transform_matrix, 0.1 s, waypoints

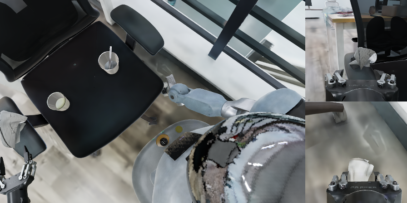R 374 -238 102, 38 -10 -92, -25 -97 0, 52. L 401 406 694, 92 -21 -34, -22 -98 0, 76. Camera 138 57 1385, 16 -13 -98, -63 -78 0
right matrix: 0.887 -0.255 0.384 0.374 -0.234 -0.967 -0.102 -0.238 0.397 0.001 -0.918 0.102; gripper: 0.052
left matrix: 0.334 -0.218 0.917 0.401 -0.070 -0.976 -0.206 0.406 0.940 0.005 -0.341 0.694; gripper: 0.076

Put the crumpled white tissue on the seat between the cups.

right matrix: 0.889 -0.242 0.390 0.373 -0.221 -0.970 -0.100 -0.238 0.402 0.003 -0.916 0.120; gripper: 0.045
left matrix: 0.338 -0.212 0.917 0.392 -0.076 -0.977 -0.198 0.408 0.938 -0.002 -0.347 0.698
